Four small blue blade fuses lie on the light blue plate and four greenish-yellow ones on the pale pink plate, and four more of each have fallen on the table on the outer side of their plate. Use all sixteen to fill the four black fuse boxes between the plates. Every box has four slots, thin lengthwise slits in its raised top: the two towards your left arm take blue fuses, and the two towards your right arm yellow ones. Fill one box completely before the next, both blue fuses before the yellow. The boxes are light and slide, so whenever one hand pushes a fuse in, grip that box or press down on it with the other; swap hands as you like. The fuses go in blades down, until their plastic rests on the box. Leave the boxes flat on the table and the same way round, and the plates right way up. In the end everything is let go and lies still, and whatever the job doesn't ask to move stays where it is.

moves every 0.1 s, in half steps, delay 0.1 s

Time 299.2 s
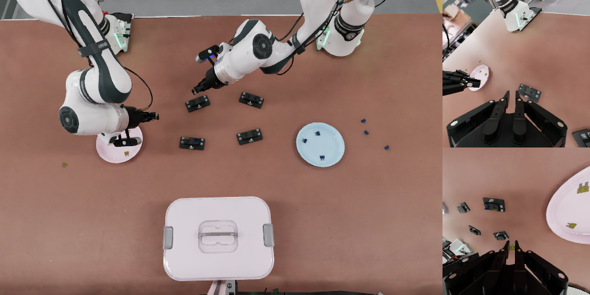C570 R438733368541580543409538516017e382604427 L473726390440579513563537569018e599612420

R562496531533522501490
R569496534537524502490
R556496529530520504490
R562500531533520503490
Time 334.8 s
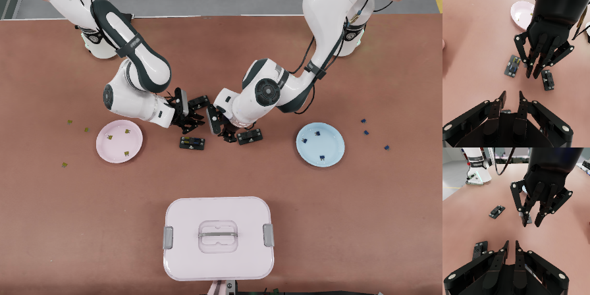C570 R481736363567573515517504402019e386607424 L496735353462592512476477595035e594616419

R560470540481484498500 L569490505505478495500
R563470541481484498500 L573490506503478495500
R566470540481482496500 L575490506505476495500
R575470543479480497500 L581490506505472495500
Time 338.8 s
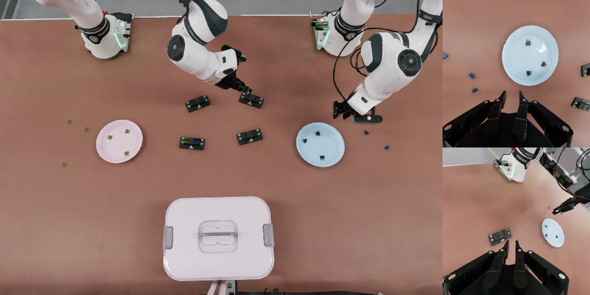C570 R523726388560579512562463431019e402609431 L610743369487599505401487500035e628593447

L571500488496482491500
L574502490496480491500
L577504489496478491500
L588510489496474491500
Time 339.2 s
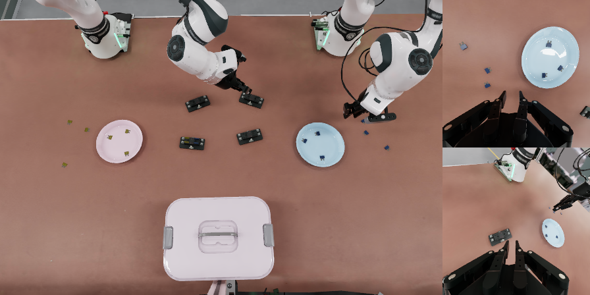C570 R523726389560579512562463431019e402609431 L623745371490599504401491486035e630593447

L590516490495472489500
L583520487495472489500
L569520487495474489500
L551520482496480491500
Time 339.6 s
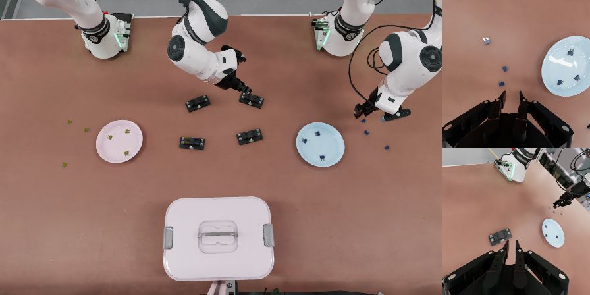C570 R523726389560579512562463431019e402609431 L633747372492600502404493473035e632593447

L543522480498482490500
L538522477498482490500
L536522476498484490500
L534522476498486490500
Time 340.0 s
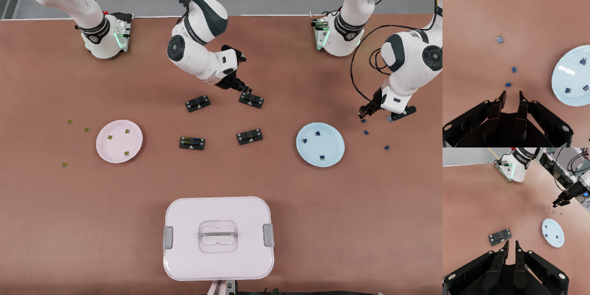C570 R523726389561579512562463431019e402609431 L638750373495600501408495461035e632593445

L532520477498486490500
L528516477498490490500
L525516476498490490500
L521518477496490493500
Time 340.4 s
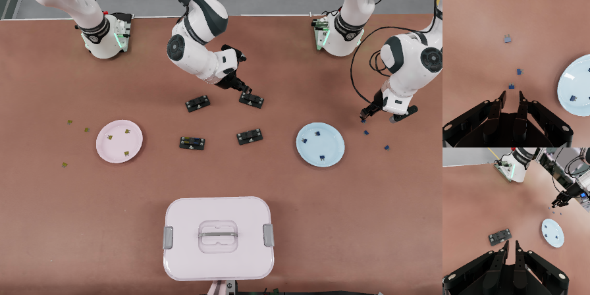C570 R523726388561579512562463431019e402609432 L640752373497600501411497454035e632594442

L519516477496492493500
L518514478496496493500
L515510476499498494500
L515506476
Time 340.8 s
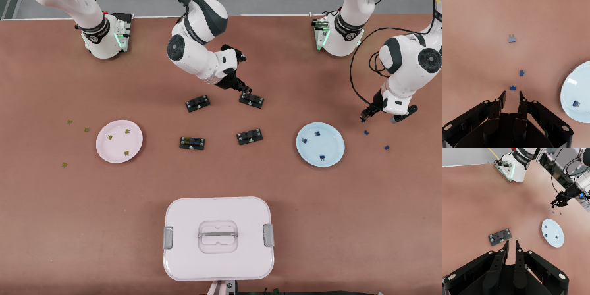C570 R523726388561579512562463431019e402609432 L641754374498600500414498450035e632595441

L515504474497502495500
L515504474497502495500
L515504474497502495500
L513504475497504495500
L513504475499504494500
L513504477499504494500
L513504477499504494500
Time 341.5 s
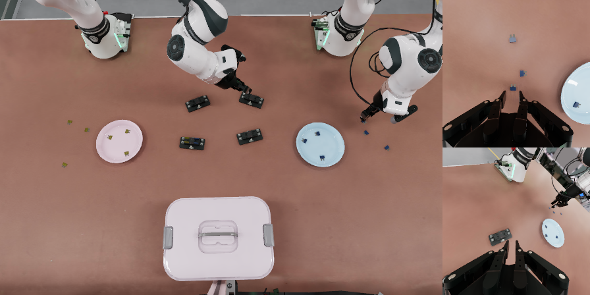C570 R523726389560579513562463431019e402609432 L641754374498600500414498450035e632595441

L513504477
L513504477
L513504477
L513504477
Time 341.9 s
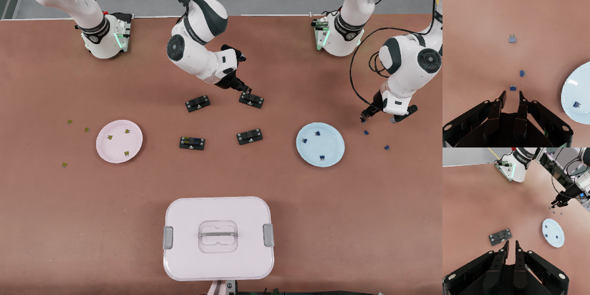C570 R523726389560579513562463431019e402609432 L641754374498600500413499450035e632595440

L511504475
L507504478
L502504483
L501502487
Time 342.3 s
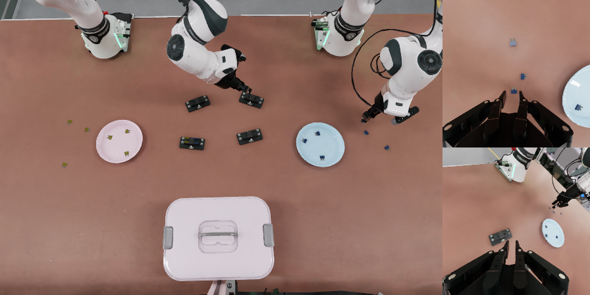C570 R522726389560579513562463431019e402609432 L642754372500600500413500451035e632595439

L500500490
L500500492
L501498494
L501498496
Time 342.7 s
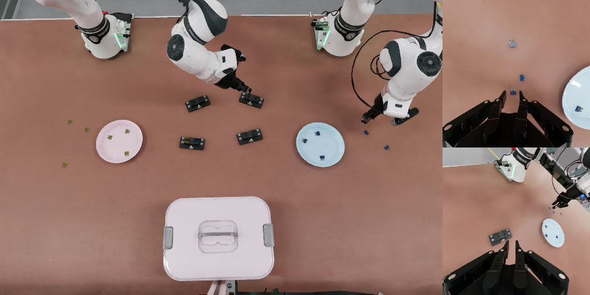C570 R522726389560579513562463431019e402609432 L643754371500600500413500451035e631596438

L501498496
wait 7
L500512502
L501520504500504502500
L500526502
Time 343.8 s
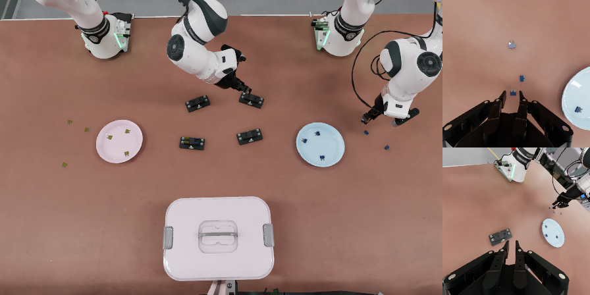C570 R522726389560579513562463431019e402609432 L643755371501600500413500451035e631596438

L498522500
L498520498
L495518497
L497516497
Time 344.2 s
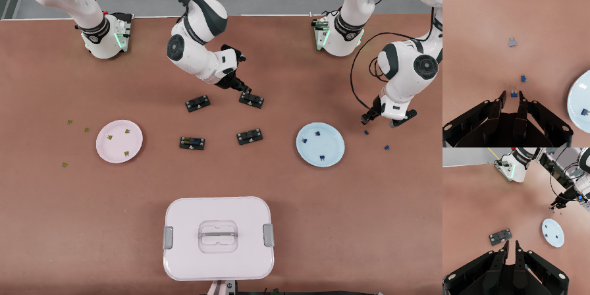C570 R522726389560579512562463431019e402609432 L643758371501600500412501452035e631597434

L497514497
L498512498
L500508498
L500506498
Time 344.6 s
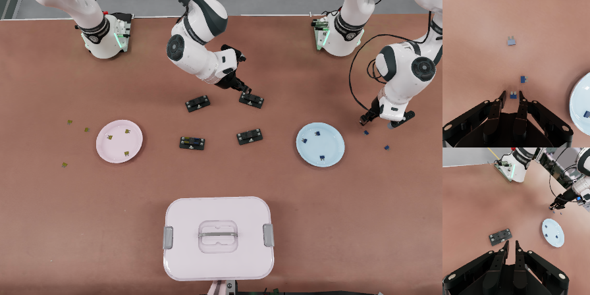C570 R522726389560579512562463431019e402609432 L643760371501600500412502452035e630598433

L500504498
L497504497
L498504498
L498504498
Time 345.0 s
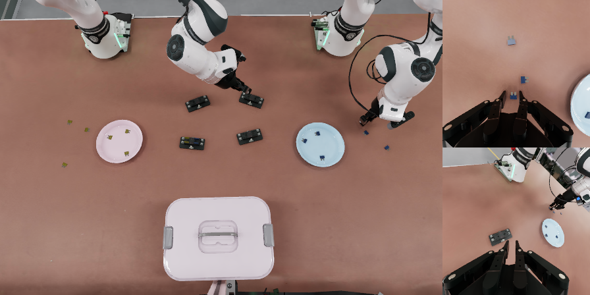C570 R522726389560579513562463431019e402609432 L643760371501600500412501452035e630598432

L500506498
L500506498
L500506498
L500504498
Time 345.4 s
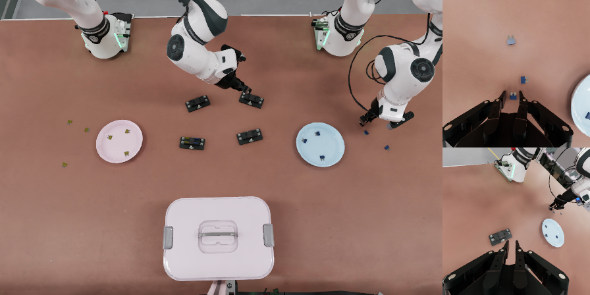C570 R522726389560579512562463431019e402609432 L643761371501600500412501452035e630598431

hold
hold
hold
hold
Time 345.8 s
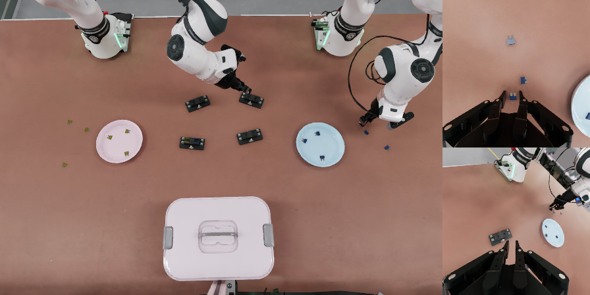C570 R522726389560579512562463431019e402609432 L643761371501600500412501452035e630599431

hold
hold
hold
hold
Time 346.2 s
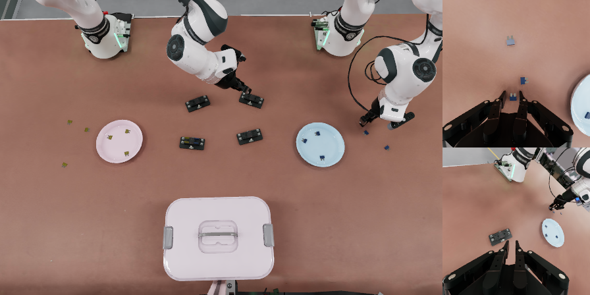C570 R522726389560579512562463431019e402609432 L643761371500600499412499452035e630599431

hold
L498500500500500500465
L498498502500500500465
L498498502500500500466
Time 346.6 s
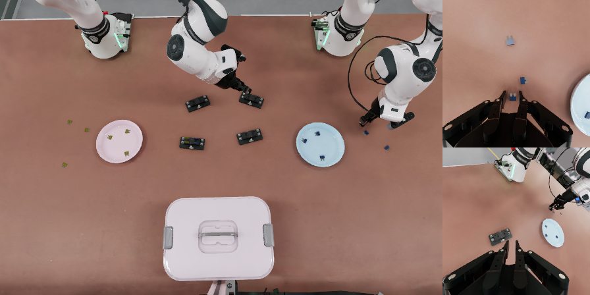C570 R522726389560579512562463431019e402609432 L643761370500600499412499453019e630599431

L498496502500500500482
L497494503500500500484
L497494503500500500484
L497480503500500500484
L495466503
L480442504505498505490
L467418507512496510490
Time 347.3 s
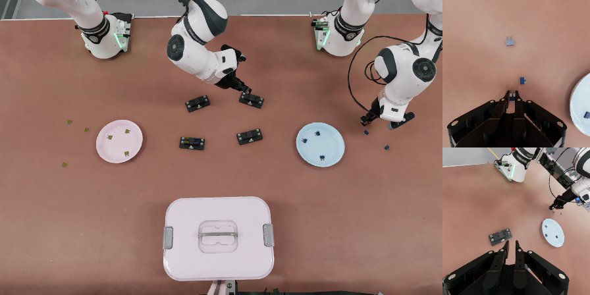C570 R522726389560579512562463431019e402609432 L642760370499600500412499453016e630598433

L435400511520494516490
L410388512525492519490
L401402514523492519490
L395420515522490518490
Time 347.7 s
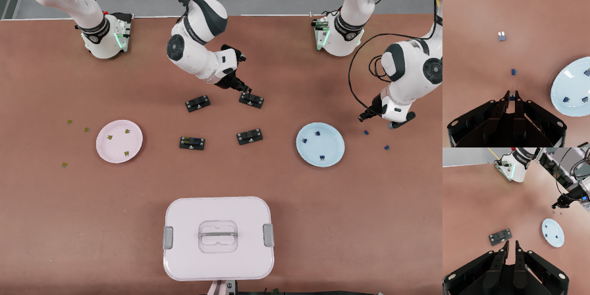C570 R522726389560579512562463431019e402609432 L632748371490599510413496451016e631595440

L397438517520490516490
L425458515516490509490
L427464512516490509490
L421466514519490510490
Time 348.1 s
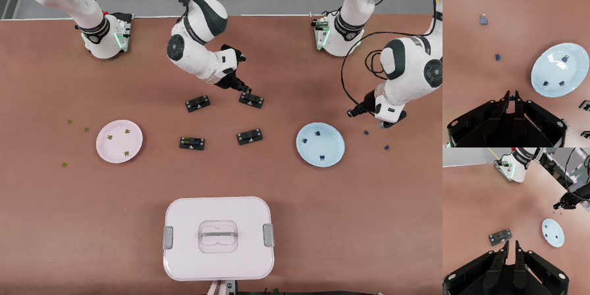C570 R522726389560579512562463431019e402609432 L619742372482597518414494449016e630593444

L409464514521490512490
L428470510518492508490
L426474508518492506490
L422478509520492508490
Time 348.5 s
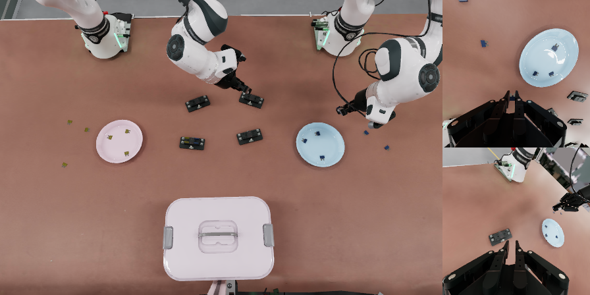C570 R522726389560579512562463431019e402609432 L608739374476594523416492447016e628594444

L412480511523490509490
L430486509520492506490
L428488508522492505490
L422488509524492507490
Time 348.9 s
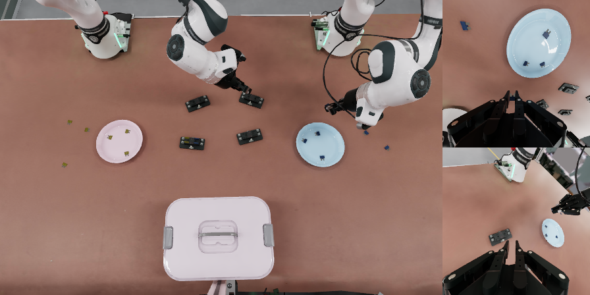C570 R522726389560579512562463431019e402609432 L596736375470591529417490445016e626594442

L412486509525492509490
L431490505522494505490
L428492506521494503490
L424492509524492505490
